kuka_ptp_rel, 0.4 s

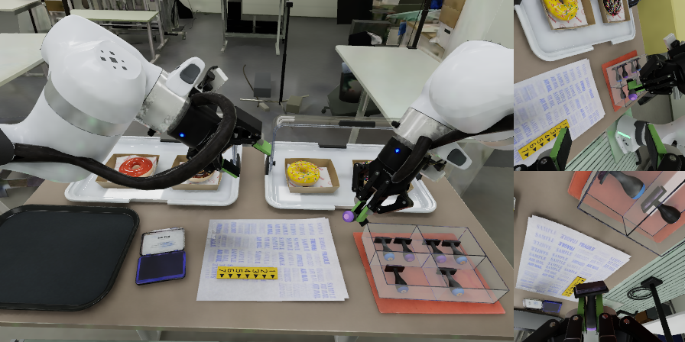R joints 56 -30 -39 -148 12 121 75, 338 -210 142, -21 42 -88, -86 -51 -4, 13. L joints -30 -21 -8 -142 -66 141 18, 371 2 238, 8 -76 -64, -18 -65 74, 87. Camera -65 3 573, 78 -1 -63, 1 -100 3

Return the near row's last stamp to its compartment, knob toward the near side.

R: PTP_REL {A1 -3.44, A2 -1.02, A3 0.87, A4 -0.28, A5 -6.52, A6 -4.37, A7 -6.62}
R: GRIP(0.0)
L: PTP_REL {A1 0.08, A2 -0.08, A3 0.10, A4 0.05, A5 0.14, A6 -0.14, A7 0.01}
L: GRIP(87.4)
